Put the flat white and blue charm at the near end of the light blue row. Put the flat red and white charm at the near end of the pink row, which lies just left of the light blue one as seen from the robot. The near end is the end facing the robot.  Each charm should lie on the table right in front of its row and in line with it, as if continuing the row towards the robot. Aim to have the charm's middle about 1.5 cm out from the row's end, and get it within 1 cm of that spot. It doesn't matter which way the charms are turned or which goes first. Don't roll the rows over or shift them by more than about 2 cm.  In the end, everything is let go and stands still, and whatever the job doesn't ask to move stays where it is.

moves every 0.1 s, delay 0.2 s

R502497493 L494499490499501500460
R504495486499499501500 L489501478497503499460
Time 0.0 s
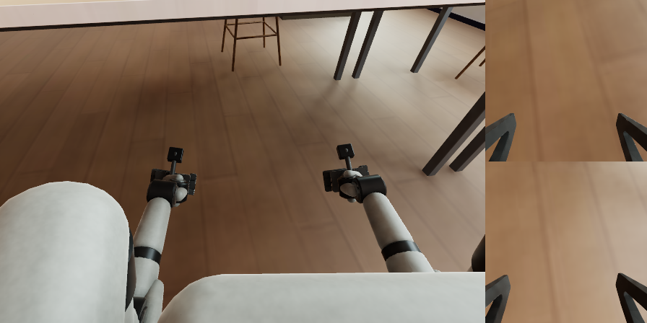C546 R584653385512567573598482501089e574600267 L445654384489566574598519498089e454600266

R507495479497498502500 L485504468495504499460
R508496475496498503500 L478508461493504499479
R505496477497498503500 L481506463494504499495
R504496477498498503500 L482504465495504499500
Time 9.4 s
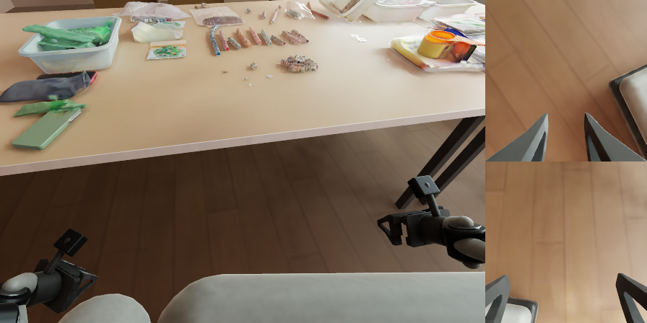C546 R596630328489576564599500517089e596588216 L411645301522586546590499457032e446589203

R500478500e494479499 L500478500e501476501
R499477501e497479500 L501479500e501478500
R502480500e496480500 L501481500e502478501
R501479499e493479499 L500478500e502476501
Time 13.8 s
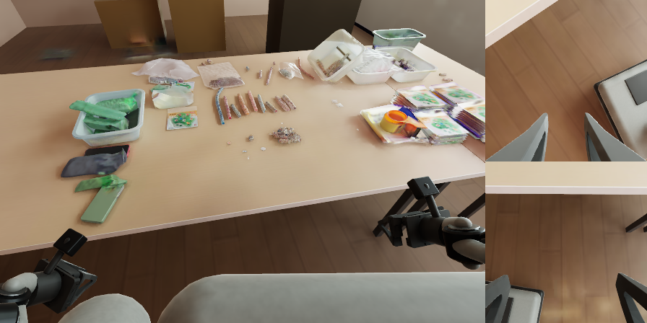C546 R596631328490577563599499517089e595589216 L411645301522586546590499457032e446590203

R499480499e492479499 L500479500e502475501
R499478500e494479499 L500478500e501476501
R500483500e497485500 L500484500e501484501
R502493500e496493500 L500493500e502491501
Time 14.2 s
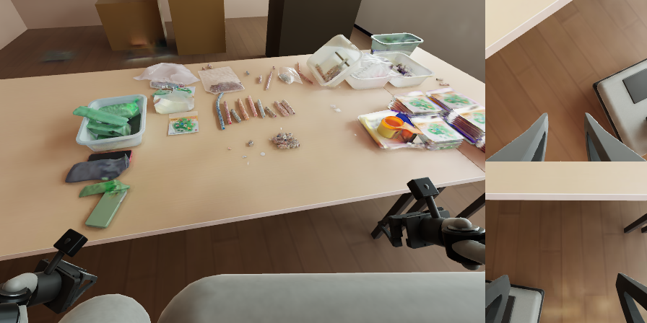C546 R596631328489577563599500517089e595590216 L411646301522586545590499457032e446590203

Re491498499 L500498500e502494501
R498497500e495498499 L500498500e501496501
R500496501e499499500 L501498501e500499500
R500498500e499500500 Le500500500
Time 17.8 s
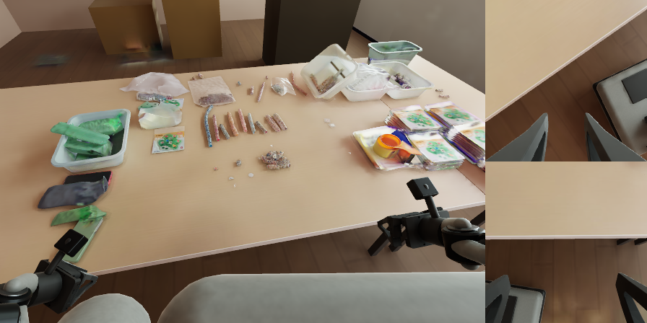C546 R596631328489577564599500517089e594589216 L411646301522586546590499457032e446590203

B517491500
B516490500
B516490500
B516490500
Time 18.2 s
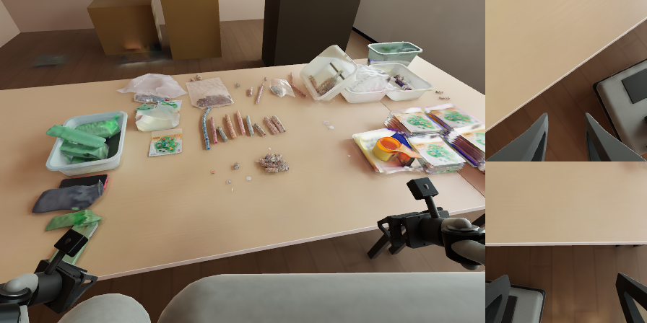C546 R596631328489577564599500517089e594589216 L411646301522586546590499457032e446590203

B517490500
B517491500
B517491500
B517491500
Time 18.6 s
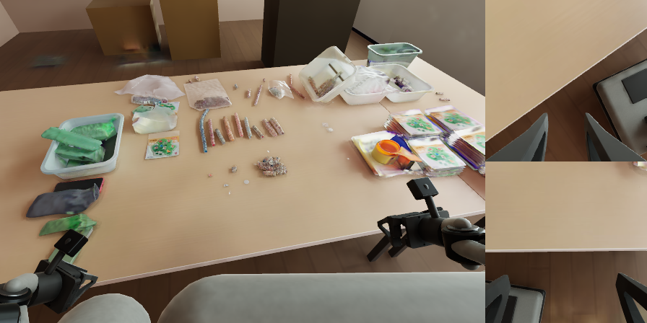C546 R596631328489577564599500517089e594589216 L411646301522586546590499457032e446590203

B517490500
B517490500
B517490500
B517490500
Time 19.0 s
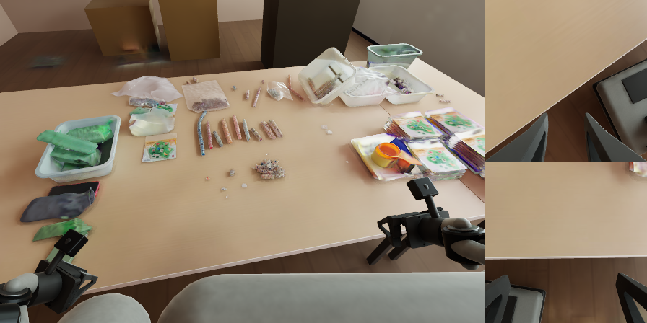C546 R596631328489577564599500517089e594589216 L411646301522586546590499457032e446590203

B516490500
B516490500
B516491500
B517491500
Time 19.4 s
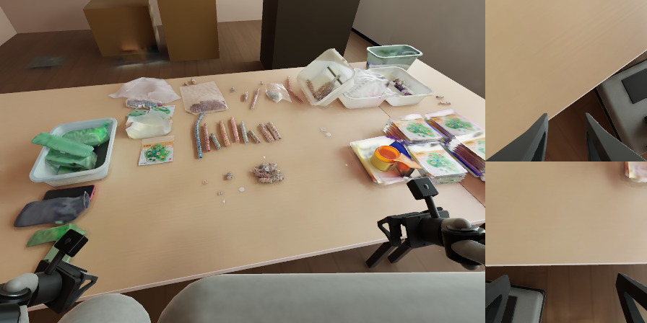C546 R596631328489577564599500517089e594589216 L411646301522586546590499457032e446590203

B517491500
B517490500
B517490500
B517490500
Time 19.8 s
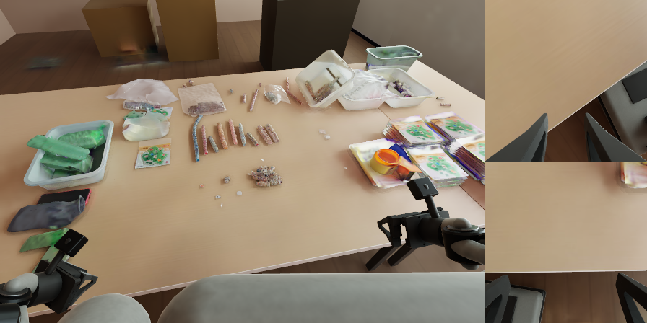C546 R596631328489577564599500517089e594589216 L411646301522586546590499457032e446590203

B517490500
B517491500
B517491500
B517491500
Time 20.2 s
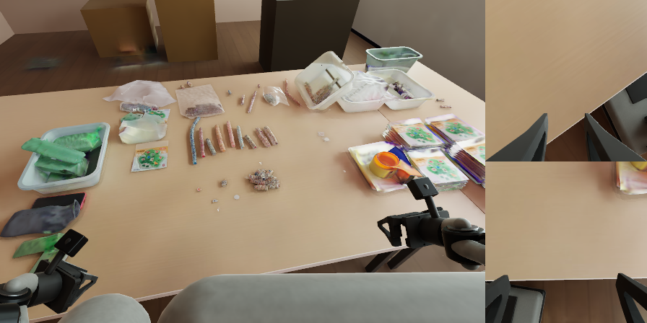C546 R596631328489577564599500517089e594589216 L411646301522586546590499457032e446590203

B516490500
B516490500
B516490500
B517490500
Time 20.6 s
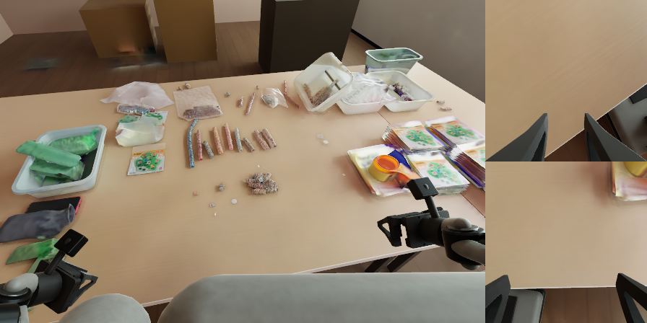C546 R596631328489577564599500517089e594589216 L411646301522586546590499457032e446590203

B517491500
B517491500
B517491500
B517490500
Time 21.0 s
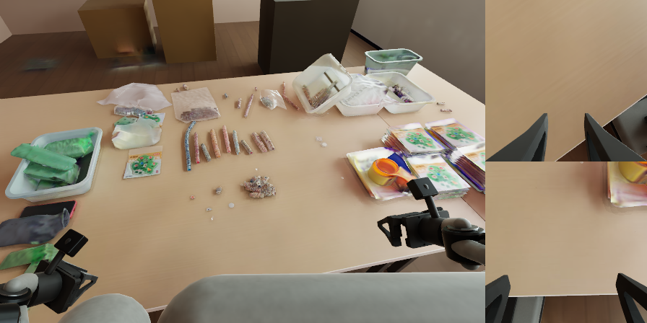C546 R596631328489577564599500517089e594589216 L411646301522586546590499457032e446590203

B517490500
B517490500
B516490500
B516490500
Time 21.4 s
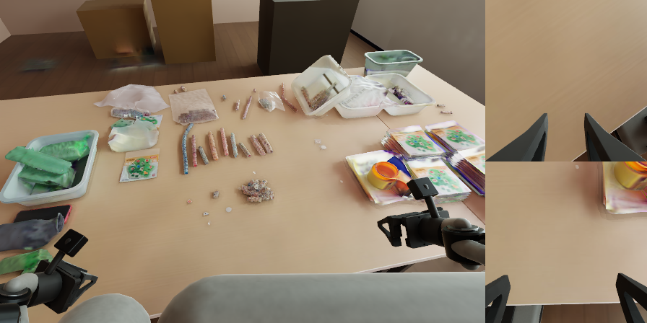C546 R596631328489577564599500517089e594589216 L411646301522586546590499457032e446590203

B516491500
B517491500
B517491500
B517490500
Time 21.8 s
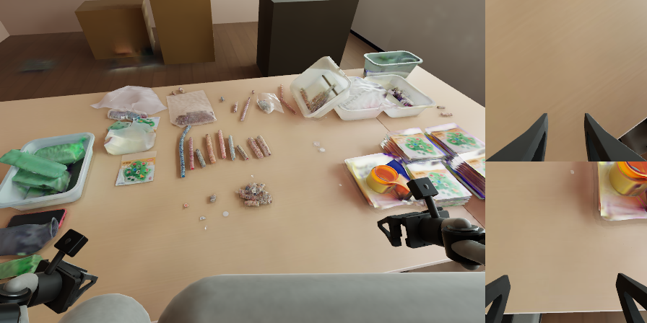C546 R596631328489577564599500517089e594589216 L411646301522586546590499457032e446590203

B517490500
B517490500
B517490500
B517490500
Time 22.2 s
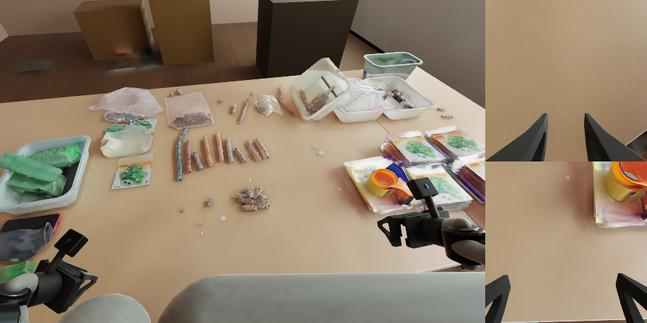C546 R596631328489577564599500517089e594589216 L411646301522586546590499457032e446590203

B517491500
B517491500
B516491500
B516490501
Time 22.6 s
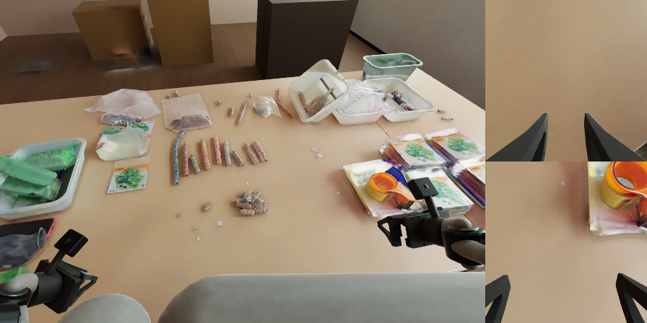C546 R596631328489577564599500517089e594589216 L411646301522586546590499457032e446590203

B516490500
B517490500
B517490500
B517490500
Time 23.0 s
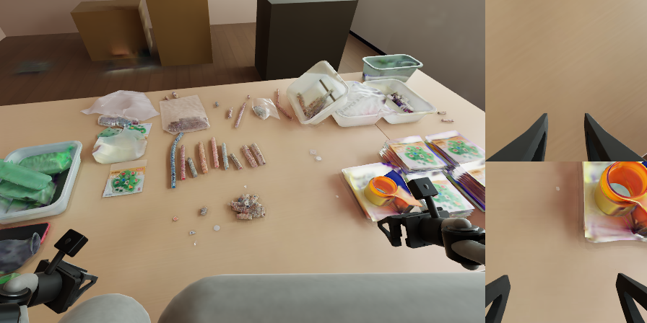C546 R596631328489577564599500517089e594589216 L411646301522586546590499457032e446590203

B517491500
B517491500
B517491500
B517490500
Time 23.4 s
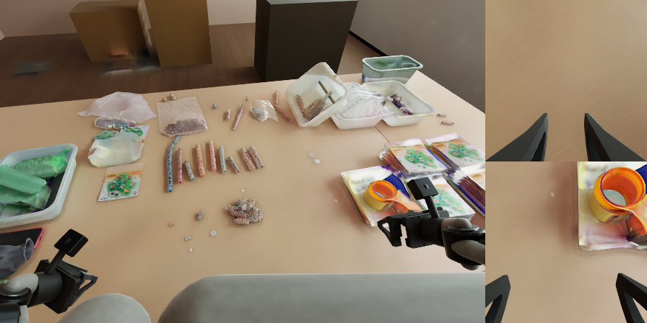C546 R596631328489577564599500517089e594589216 L411646301522586546590499457032e446590203

B517490500
B517490500
B517490500
B516490500
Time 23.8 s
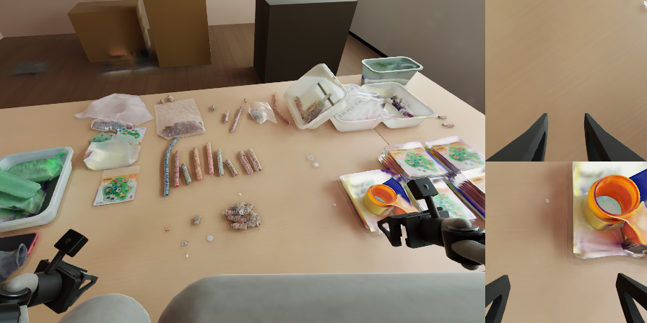C546 R596631328489577564599500517089e594589216 L411646301522586546590499457032e446590203

B516491500
B516491500
B517491500
B517490500
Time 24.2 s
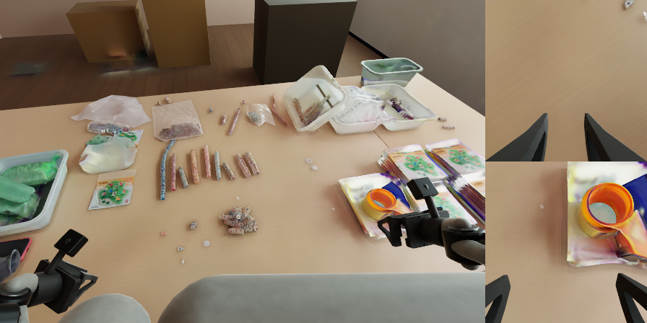C546 R596631328489577564599500517089e594589216 L411646301522586546590499457032e446590203

B517490500
B517490500
B517490500
B517491500
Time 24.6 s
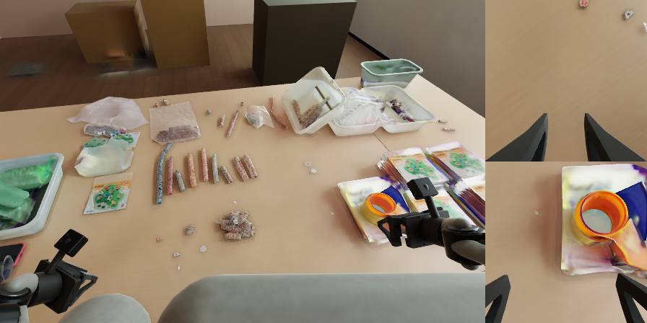C546 R596631328489577564599500517089e594589216 L411646301522586546590499457032e446590203

B517491500
B517491500
B516490500
B516490500
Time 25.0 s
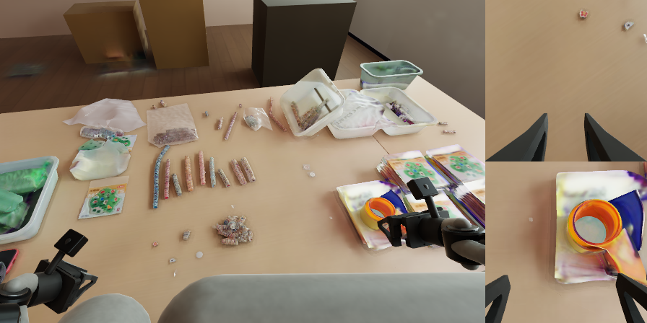C546 R596631328489577564599500517089e594589216 L411646301522586546590499457032e446590203

B516490500
B517490500
B517490500
B517490500
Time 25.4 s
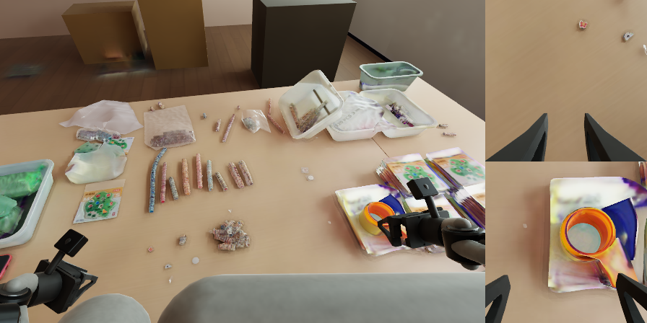C546 R596631328489577564599500517089e594589216 L411646301522586546590499457032e446590203

B517491500
B517491500
B512493500
B508495500
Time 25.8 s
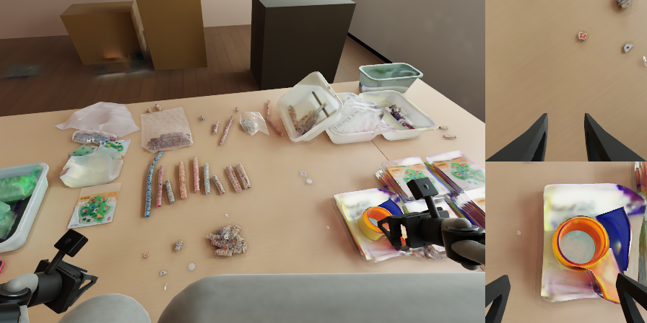C546 R596631328489577564599500517089e594589215 L411646301522586546590499457032e446590203

hold
hold
hold
hold
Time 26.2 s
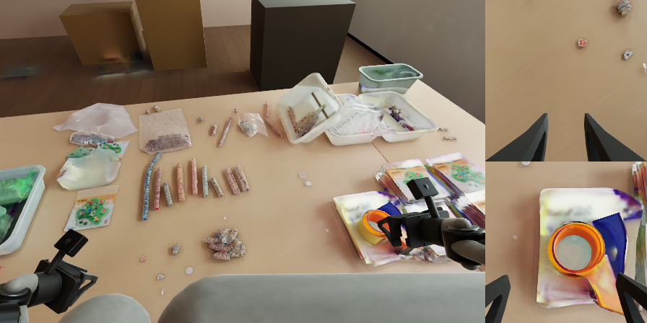C546 R596631328489577564599500517089e594589216 L411646301522586546590499457032e446590203

L505502506496501502500
L510506512493502504500
L517507522490504506500
L518508527488505508500e471500532
L512503520493504506500e483502524
L511503520493503506500
